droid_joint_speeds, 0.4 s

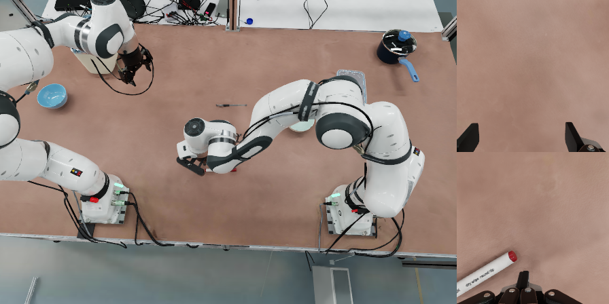R joints 55 39 24 -104 -22 138 -61, 142 101 31, 1 0 -100, 46 89 0, 1. L joints -22 -15 0 -138 0 123 -78, 421 366 258, 0 0 -100, 84 -54 0, 89. Camera -249 -24 1133, 38 2 -93, 5 -100 0

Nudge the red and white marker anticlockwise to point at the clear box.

[-0.02, -0.02, 0.01, -0.03, -0.01, 0.01, 0.01, 1.00, 0.00, 0.00, 0.00, 0.00, 0.00, 0.00, 0.00, 0.00]
